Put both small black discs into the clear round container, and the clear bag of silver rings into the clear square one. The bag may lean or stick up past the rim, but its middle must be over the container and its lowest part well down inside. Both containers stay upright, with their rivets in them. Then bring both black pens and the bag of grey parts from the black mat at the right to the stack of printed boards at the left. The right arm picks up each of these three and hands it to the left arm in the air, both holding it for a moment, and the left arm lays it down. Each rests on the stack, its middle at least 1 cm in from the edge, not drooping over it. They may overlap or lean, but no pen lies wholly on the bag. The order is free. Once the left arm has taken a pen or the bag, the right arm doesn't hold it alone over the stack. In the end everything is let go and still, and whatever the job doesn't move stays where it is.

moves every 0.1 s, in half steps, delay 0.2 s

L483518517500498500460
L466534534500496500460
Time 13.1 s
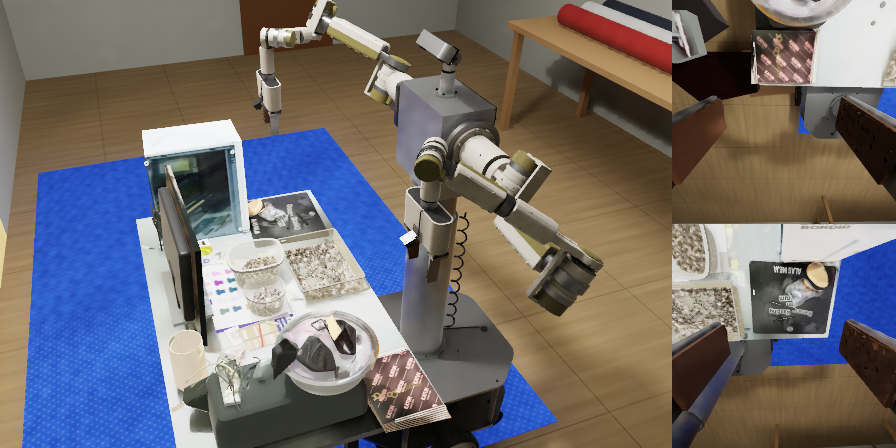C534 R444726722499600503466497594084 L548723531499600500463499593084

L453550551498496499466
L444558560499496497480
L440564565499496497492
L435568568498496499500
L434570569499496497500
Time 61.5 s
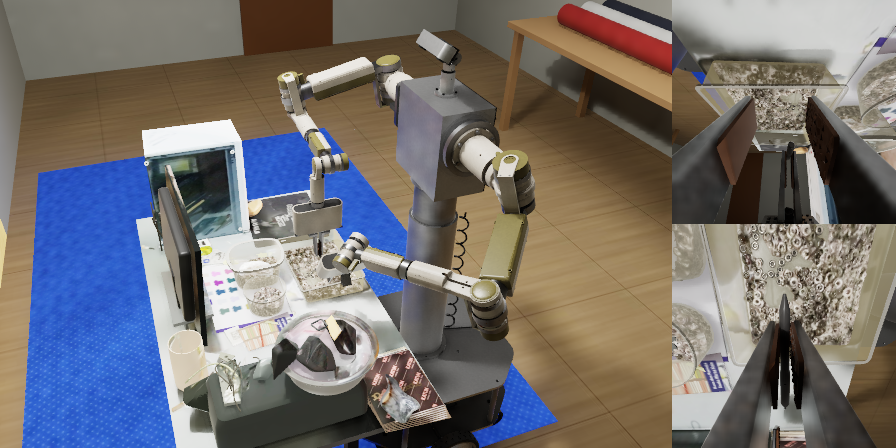C534 R484792636500600500594500534007 L495794614480582554407501464037

L486498520
L497500508
hold
hold
hold
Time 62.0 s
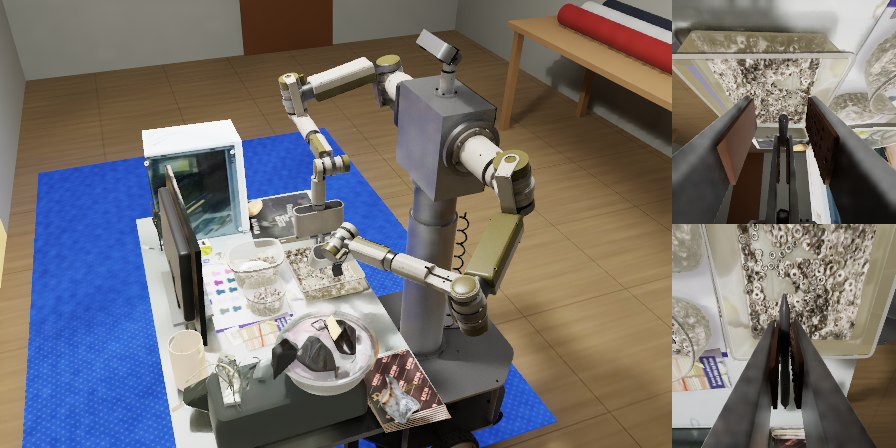C534 R484792635500600500594500535007 L491793619480582554406501465037

L493500514
L488500527503502499500
L488498532
L490500528
L496500518500502500463
L498500506500502500463
L500500500500500500485
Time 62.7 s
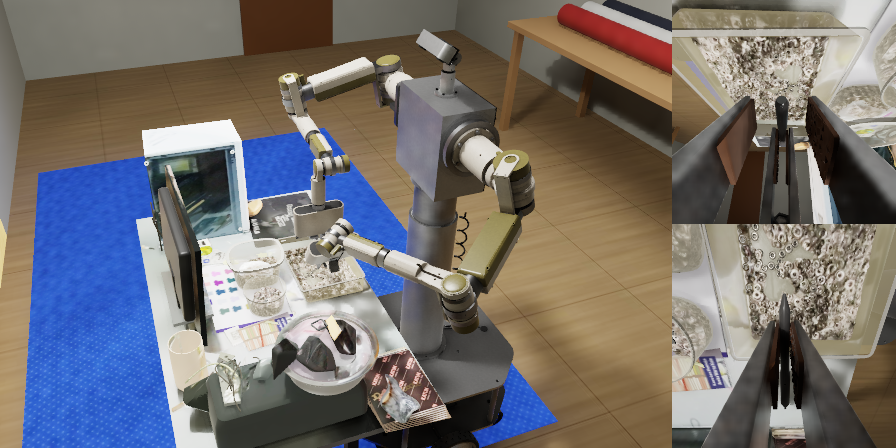C534 R484792635500600500594500535007 L489793626482581555406502466015

L500500500500500500493
L500500500500500500493
L500500500500500500493
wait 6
R501500498500500500525
R500500500500500500525
R500500500500500500510
hold
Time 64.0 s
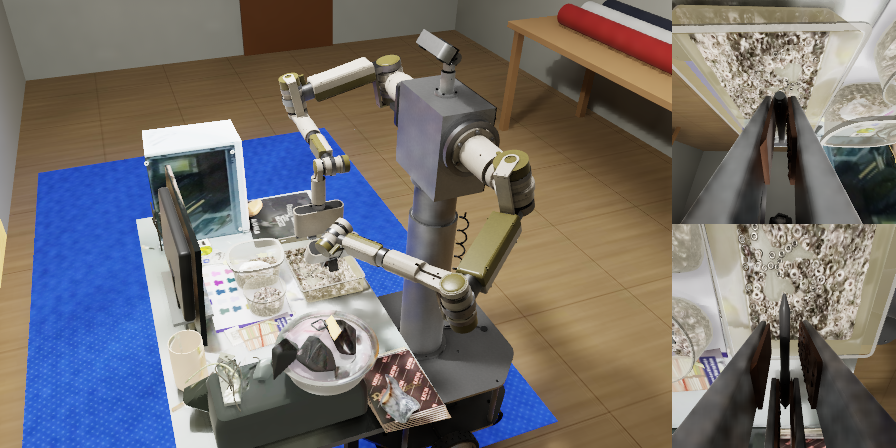C534 R484792635500600500594500534031 L489793626481581555406502466007

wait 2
R493478514496498499500 L519508477500498500493
R487456529492496497500 L539514453500496500493
R464474568492494497500 L556520429498492499493
R450502601491494495500 L567524416498492499493
R442514617489496494500 L574526408500492500493
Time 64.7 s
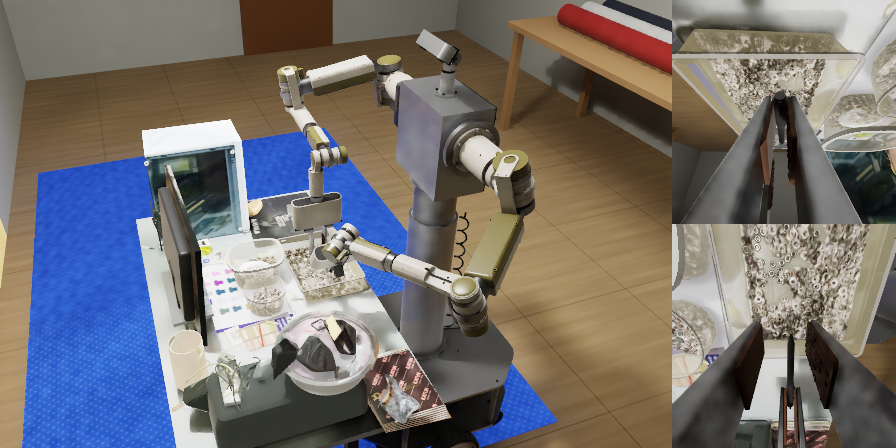C534 R481787642501600496593500538031 L496795617480582554407502463007

R442514622489494496500 L576528404500490500493
R444516624491496495500 L577530402500490500493
R447518626491496495500 L575530400498490499493
R452522623491496495514 L578528403498490499493
R456524625491496495514 L578528405500490500493
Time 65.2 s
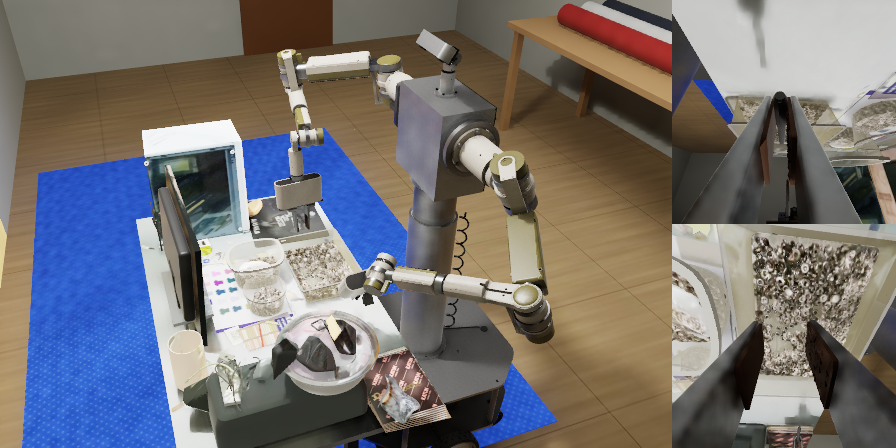C534 R467790673507599487590500544031 L515802592476582552410500457007

R462528627489496494500 L575528402499490497493
R465532630489496494500 L573526399499490497493
R472536628491496495500 L567524395501494498493
R476538630491496495500 L562524389
R487542623489496494500 L547518390498500499493
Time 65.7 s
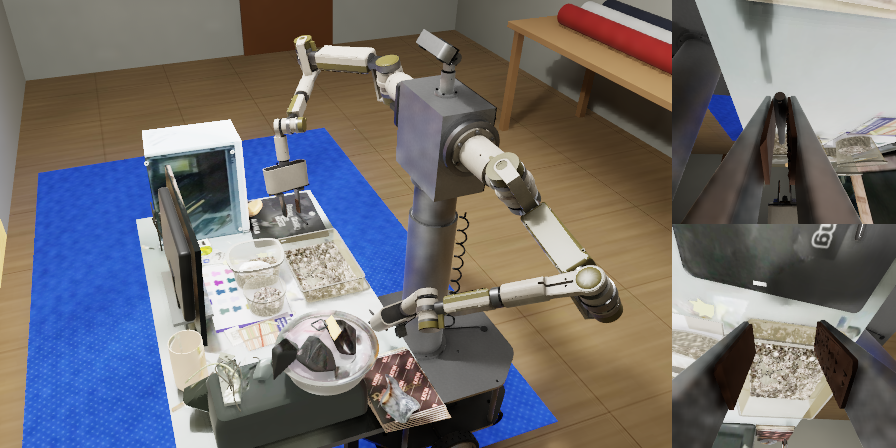C534 R458798706513597478586500551045 L534809567472582551412500452007

R493550623489496494500 L540514387498502499493
R511556598495498496500 L525520403500502500493
R525558571 L515528420501502498493
R529548543 L506528449
R523538530 L500526466
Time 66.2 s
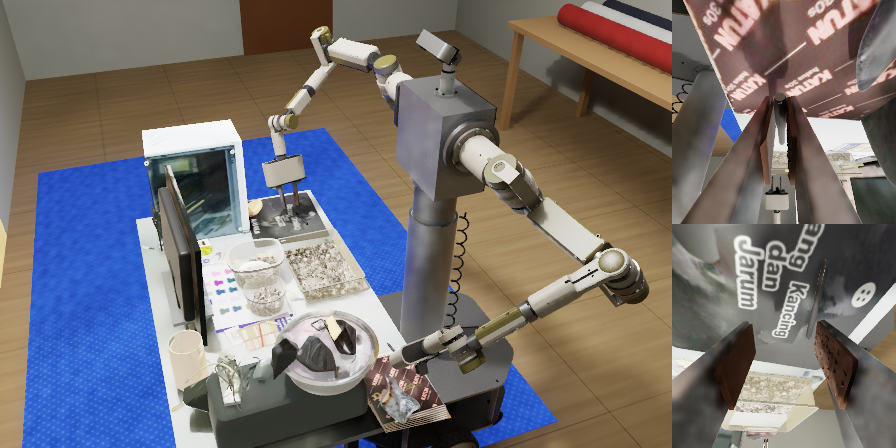C534 R458811732518594471584501554045 L544814540474582551411500454007

R514520514 L501514485
R505504504 L501504498
hold
hold
hold
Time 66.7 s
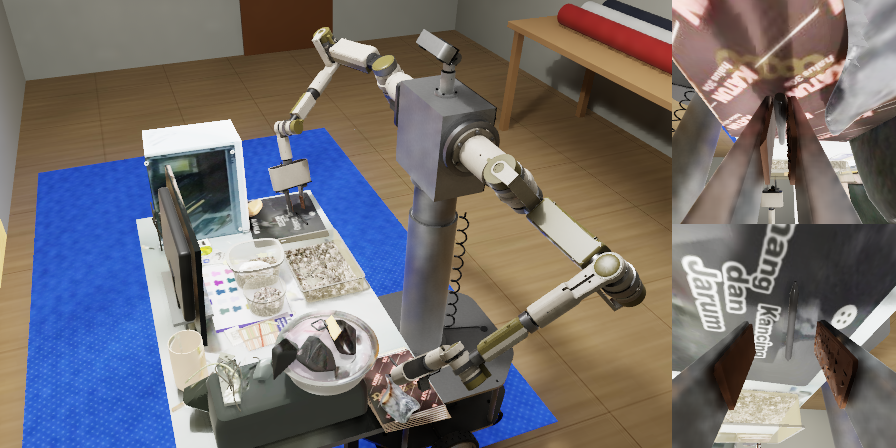C534 R461816736518594472584500554045 L544818536474582550412501453007

R505510504500502500482 L500500500500500500515
R508520507500504500482 L500500500500500500515
R506522507500502500493 L501476503500500500506
R503520503 L502452507
R502510501 L499466502
R502502501 L498490499
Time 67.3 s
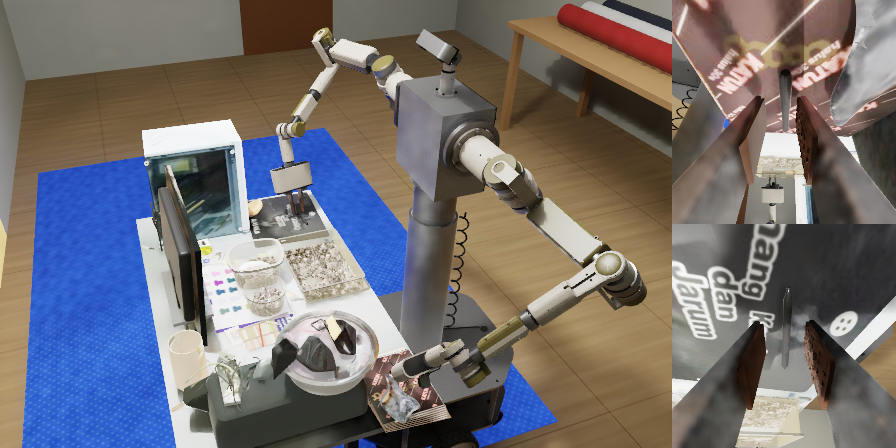C534 R462819737517594471585501553029 L544813537474582551411501454022

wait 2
R498502499
R500506500
R500506500
R500506500
hold
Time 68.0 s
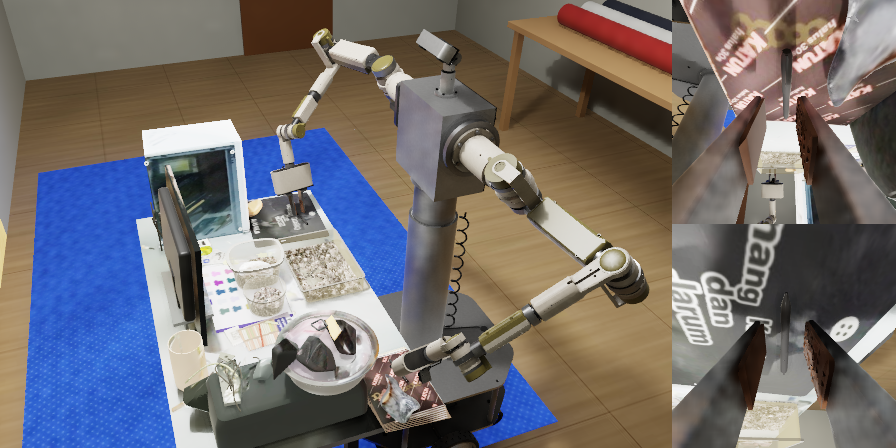C534 R463821737517594471585500552028 L544811537474582551411501454022

R500502500
R500504500
R500506500
R500506500
R500506500
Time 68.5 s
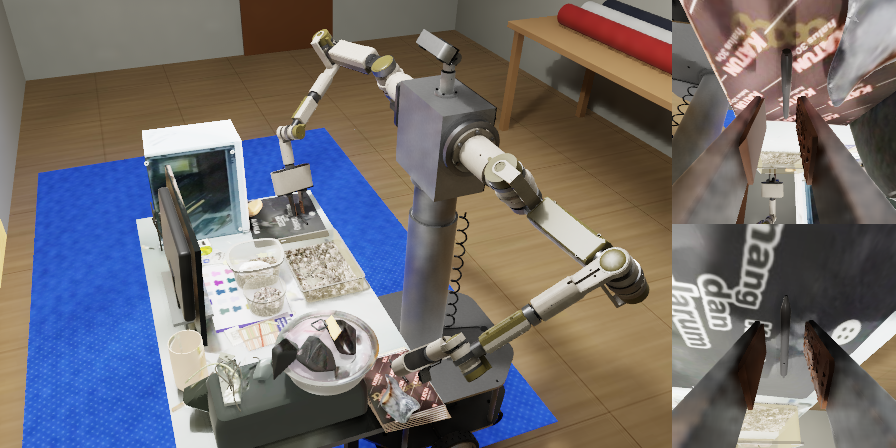C534 R463822737517594471585500552028 L544811537474582551411501454022

R500504500
R500504500
R498506499
R500506500
R500504500
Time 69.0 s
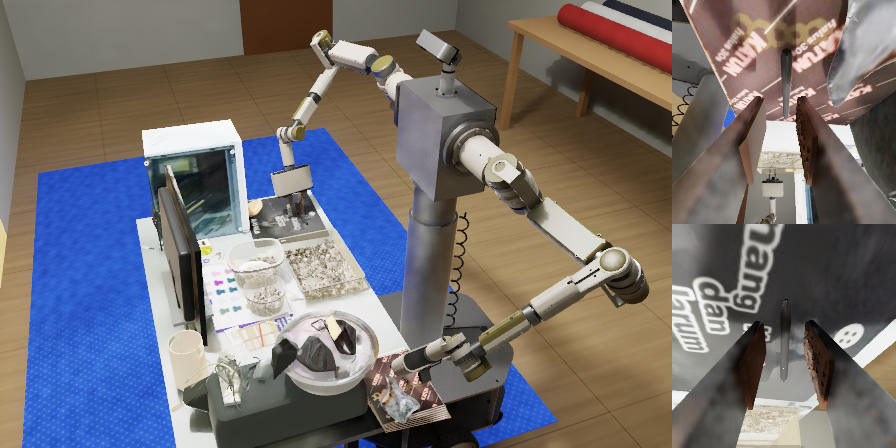C534 R462823737517594471585500552028 L544811537474582551411501454022

R500500500
hold
R500500500
R499498502
R499496502
hold
R500500500500500500472
R500502500500500500473
R494484498500500500493
R491466495500500500495
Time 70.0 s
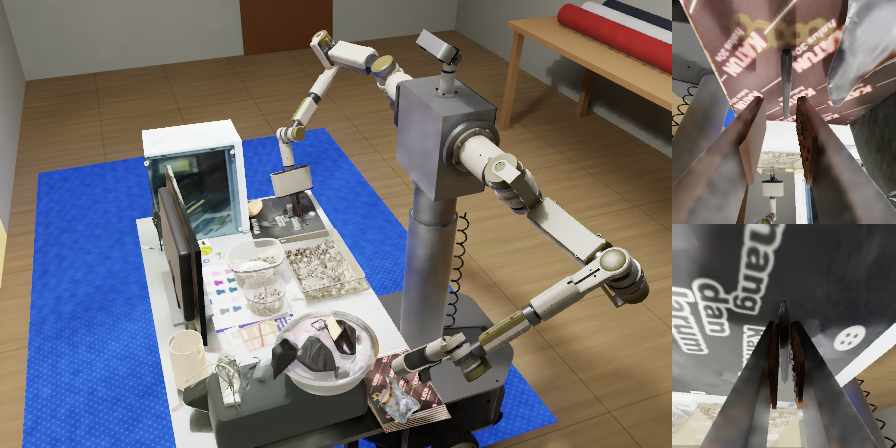C534 R463823737517594471585500553007 L544811537474582551411501454022

R466448477500500500495
R445436465500500500495
R459458472
R487488489
hold
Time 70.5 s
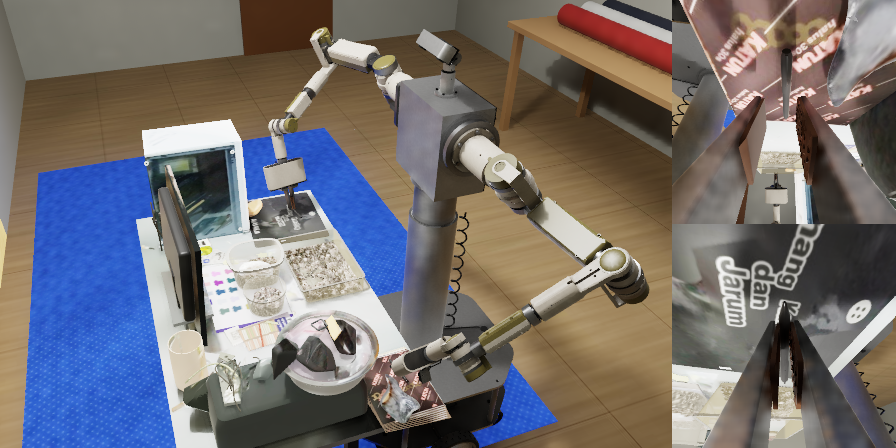C534 R455811732517594471585501553007 L544811537474582551411501454022

hold
hold
R501484475500502500495 L495494530500502500514
R502468449500504500495 L490488562500502500514
R506458426499506502495 L481484591499504502500
R511452408499506502495 L475480608499508502500
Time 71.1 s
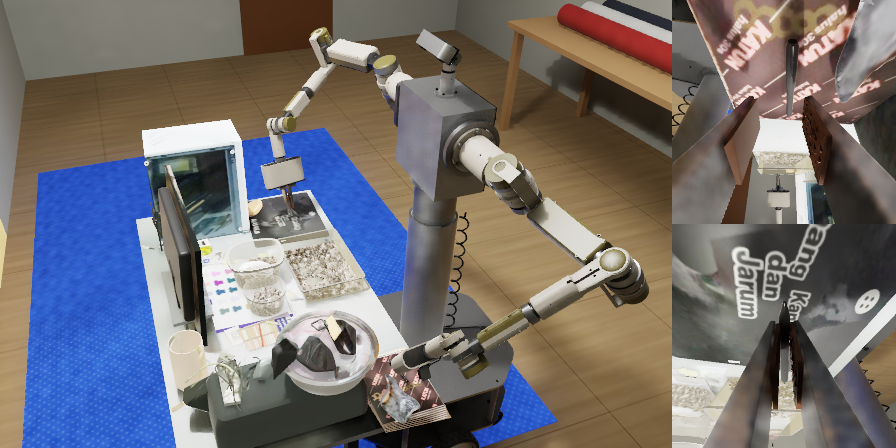C534 R455809727517594471586500551007 L543810543475582551411501454036

R516454399500506500495 L461476611502508501500
R519456390499506502495 L449474615502508501500
R525462386497506501495 L436472611499508502500
R531468386498506499495 L427472605499506502500
R537476388500506500495 L419472598501506503500
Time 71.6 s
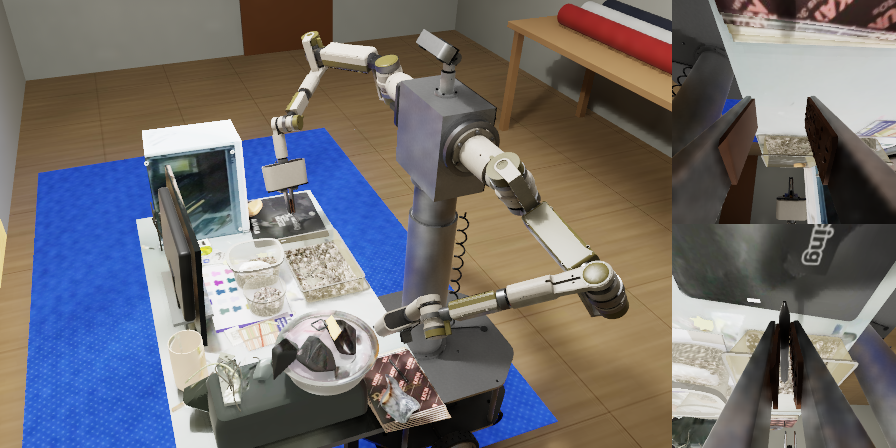C534 R460797701515594469590500543007 L531805572477582552409501458036

R542480386499504502495 L413470596501508503500
R545484384499504502495 L410472593499506502500
R547488385500506500495 L412472595499506502500
R547490385500506500495 L413472596501508503500
R546492387500504500495 L417474593501506503500
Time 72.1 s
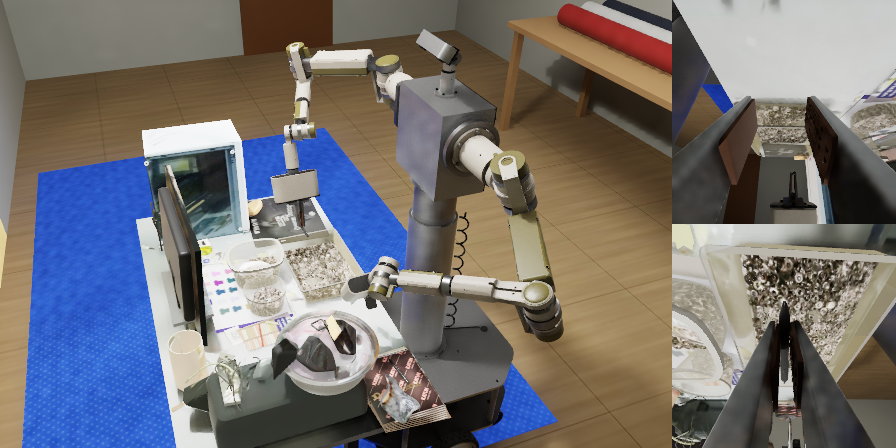C534 R470792671512594469593500537007 L509798597479582553408501462036

R547494390 L433480584
R545496391 L445486574
R538498408 L463492554
R533498423 L474494542
R523500444 L488496521
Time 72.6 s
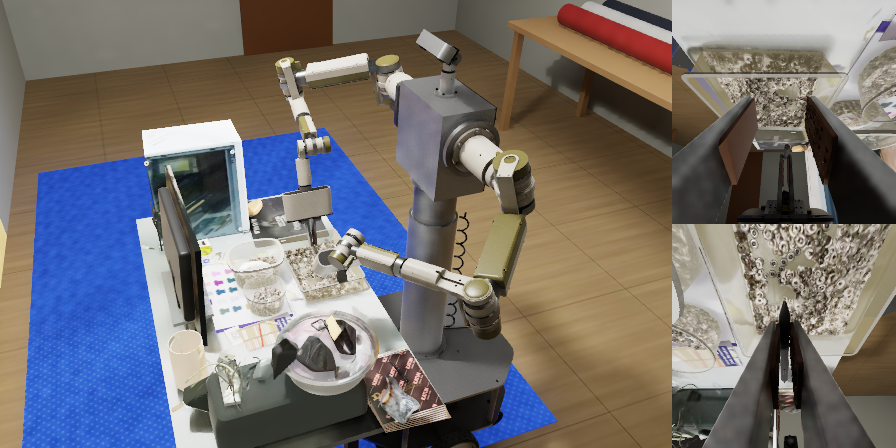C534 R481791643512594468594500535007 L493793617480581554407500464036

R517500459 L497498508
R509500480
R504500495
hold
hold
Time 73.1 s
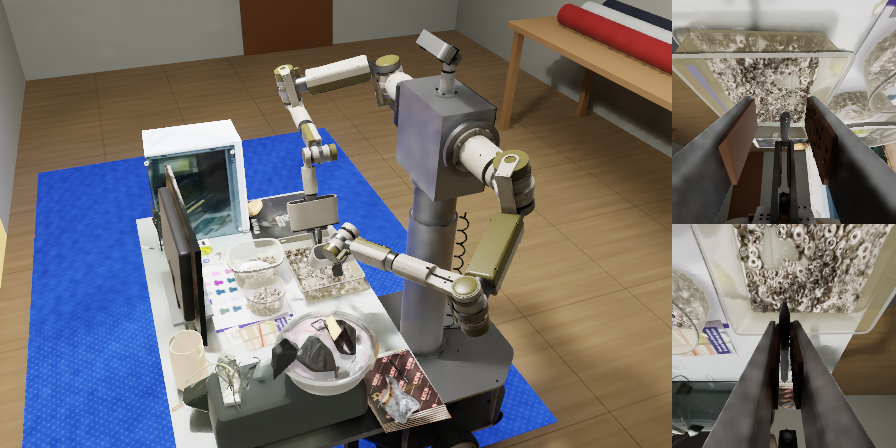C534 R484791634512594468594500535007 L491793619480581554406500465036

L495500513499502497500
L488500527
L484498532
L488498527
L493498514500502500464
L498500506500502500464
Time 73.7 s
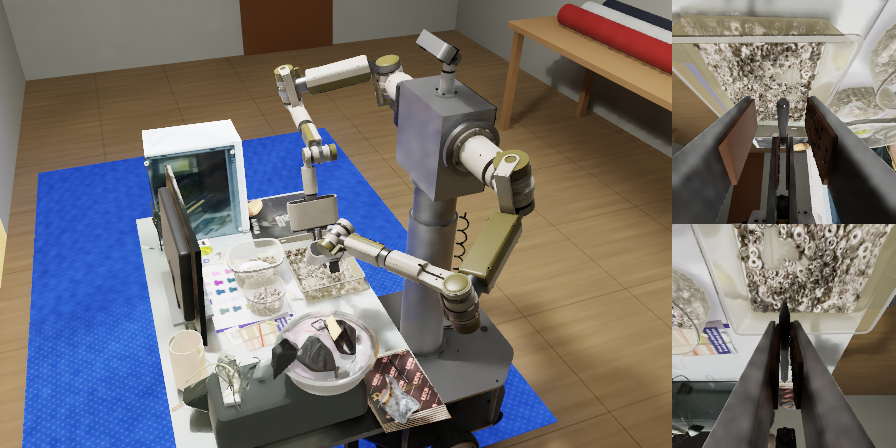C534 R484791634511594468594500535007 L489793625481582554406501465036

L499500502500500500485
L500500500500500500493
L500500500500500500493
L500500500500500500493
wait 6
R500500500500502500525
R500500500500502500525
R500500500500500500511
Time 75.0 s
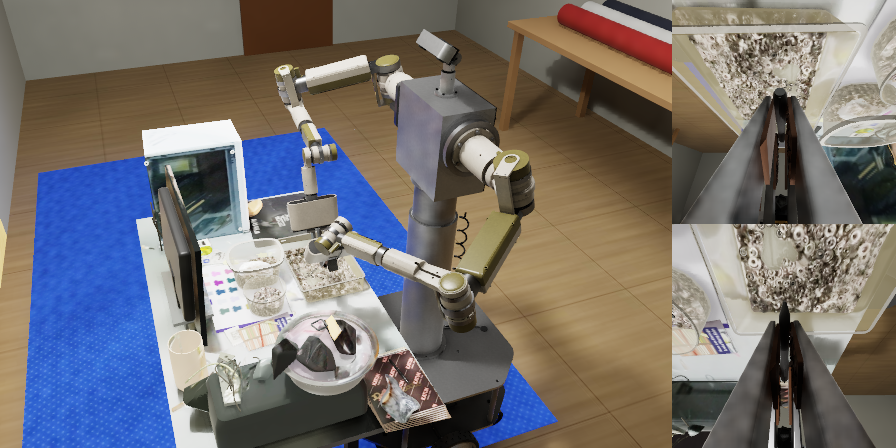C534 R484791634511594468594500534020 L488793625481582554406501466007

hold
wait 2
R495474509504500501500 L520506475500498500493
R491450520508500503500 L539514453500496500493
R474456552509500505500 L556522429501494498493
R461472584511500506500 L567526416501492498493
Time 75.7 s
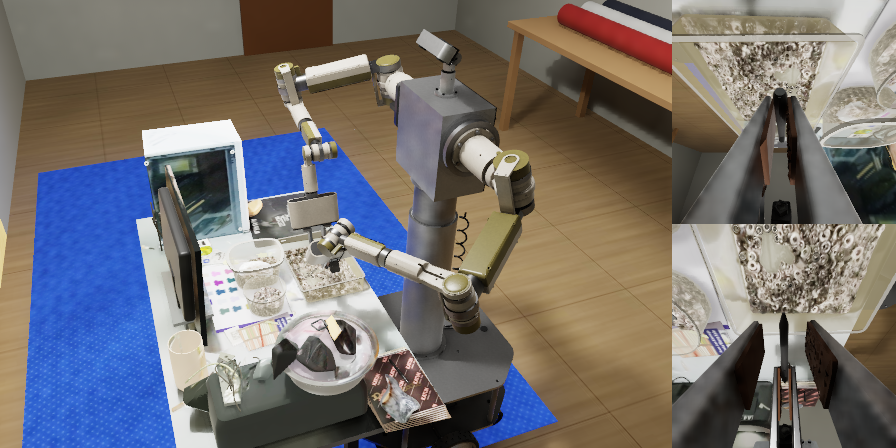C534 R484786636511595471594500535031 L492794620481582554407501464007

R452480602513502505500 L575528406500490500493
R451480603513502505500 L578528403500490500493
R455482592511500506500 L578530403500490500493
R461484584511500506500 L578530403500490500493
R471488566509502503500 L581530402499490497493
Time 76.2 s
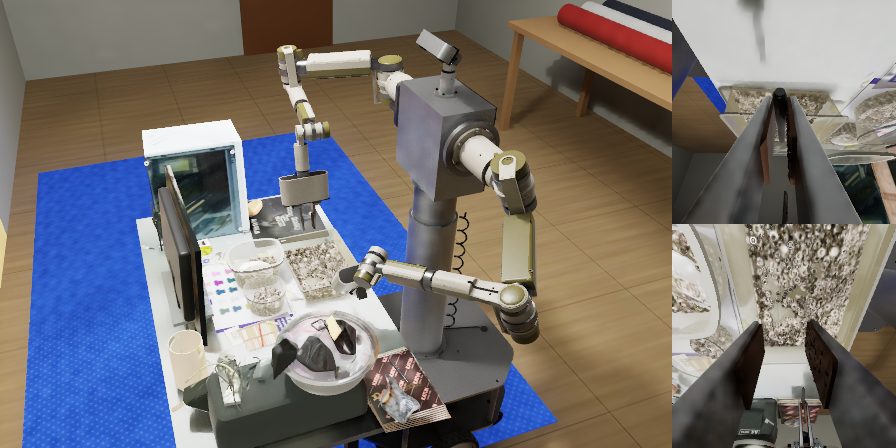C534 R473781661506598482594501535031 L511801597476582552409501458007

R478490549506502502500 L581530402499490497493
R487496525 L579528401501490498493
R495500507 L580526399501490498493
L578524399499494497493
L578522399
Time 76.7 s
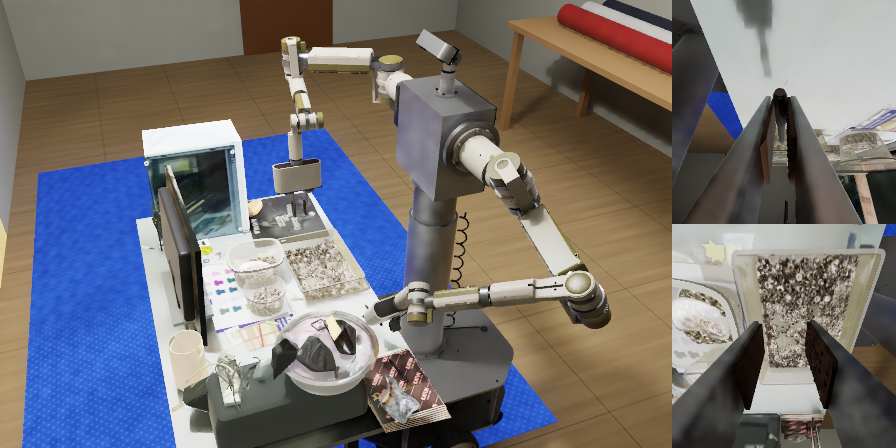C534 R468779672504599487594501533031 L532808572473582551412501452007

L573518399501502498493
L572514399501506498493
L547520413
L532528424498502499493
L516528451
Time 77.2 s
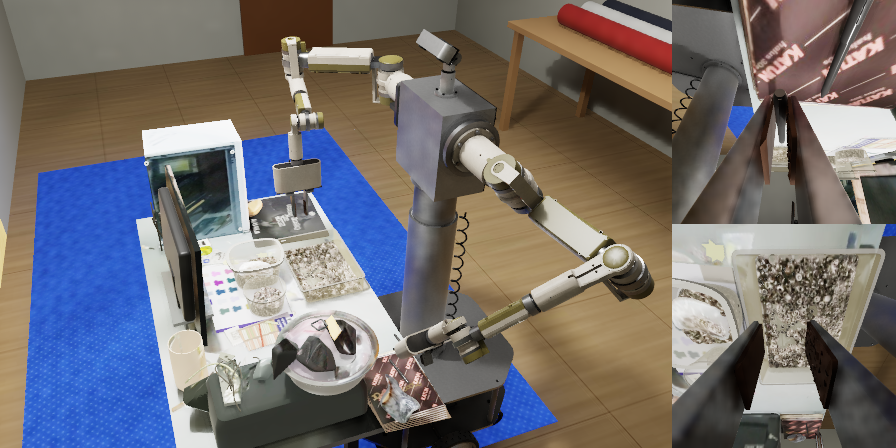C534 R468779672504599487594501533031 L549812546475582551411501454007

L504528465
L500516483
L500504496
hold
hold
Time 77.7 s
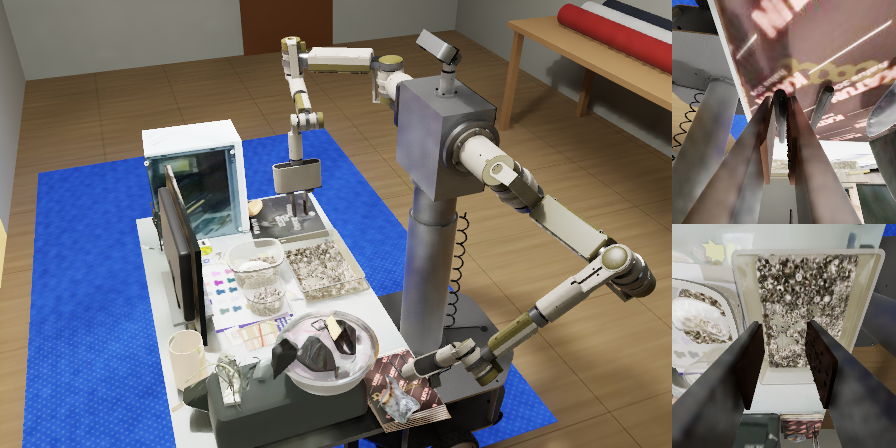C534 R468779672504599487594501533031 L551817538475582551411501455007

hold
L500500500500500500515
L500500500500500500515
L500500500500500500507
hold
hold
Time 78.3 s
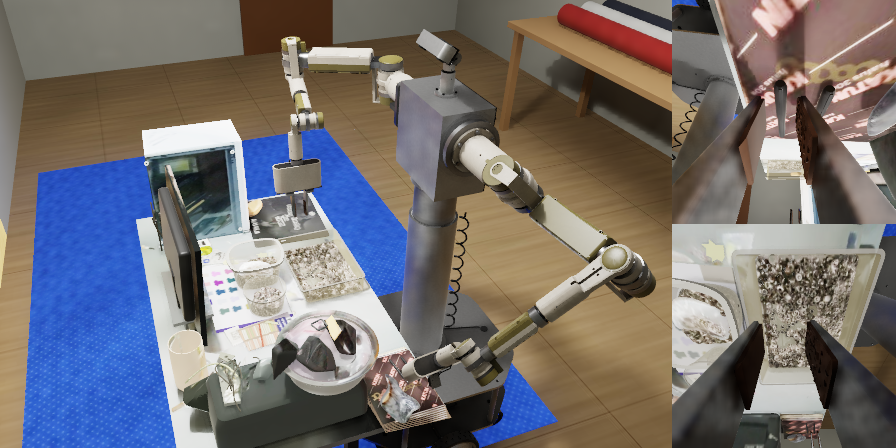C534 R468779672504599487594501533031 L551817538475582551411501455022

hold
L505468498500500500528
L509436493500500500528
L520428452500498500508
L531432416
L533442405
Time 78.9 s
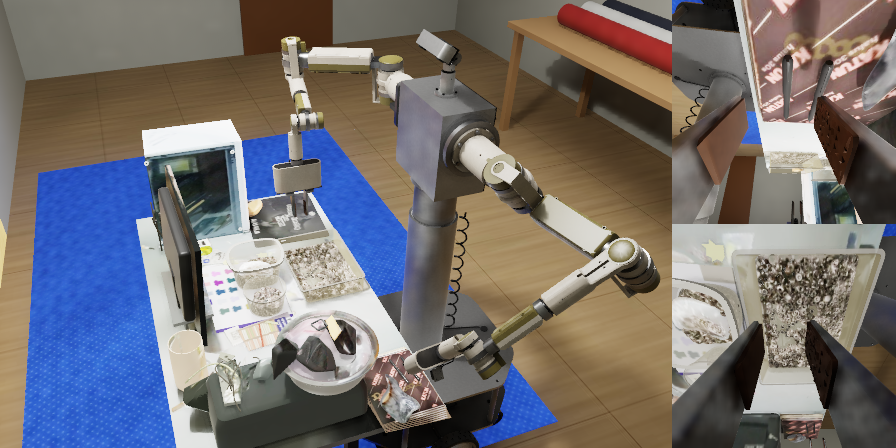C534 R468779672504599487594501533031 L554807536476582553410502456050

L530450413
L524462430
L518470445
L509484471
L500496494
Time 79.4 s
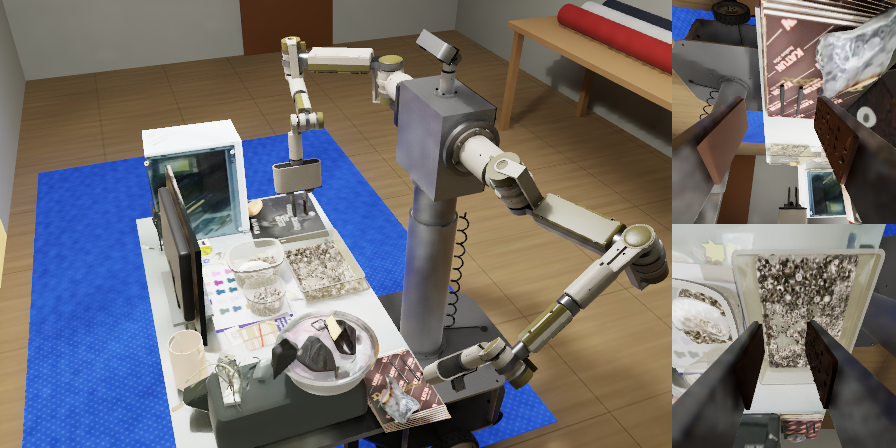C534 R468779672504599487594501533031 L562795516476582552410502456050

hold
hold
hold
hold
hold
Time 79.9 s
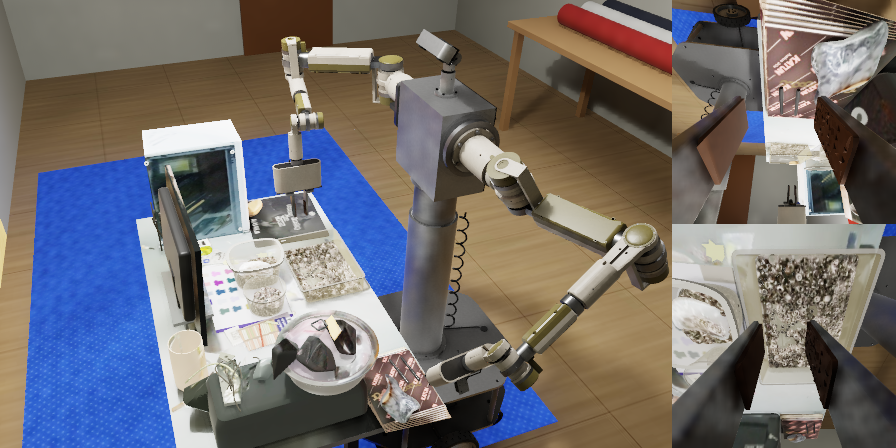C534 R468779672504599487594501533031 L562795515476582552411502455050

hold
hold
hold
hold
hold
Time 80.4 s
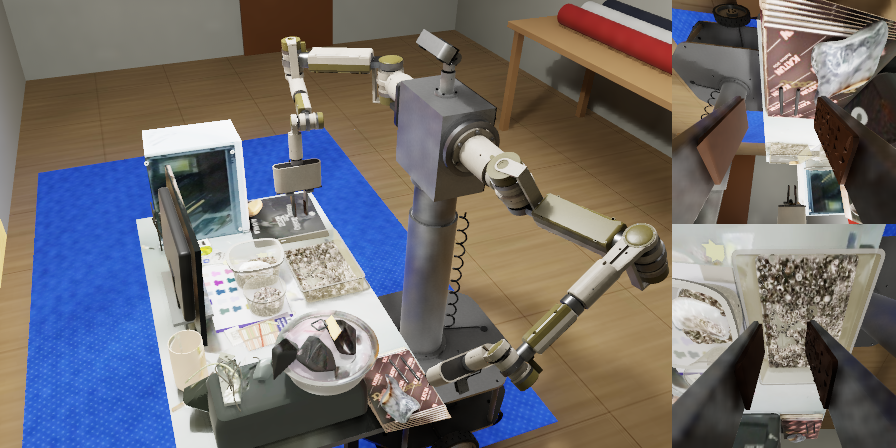C534 R468779672504599487594501533031 L562794515476582552411502455050

hold
hold
hold
hold
hold
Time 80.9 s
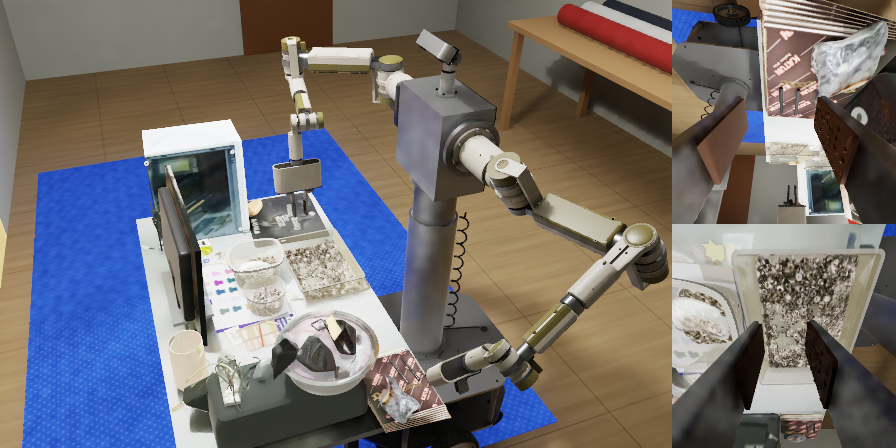C534 R468779672504599487594501533031 L562794515476582552411502455050

done
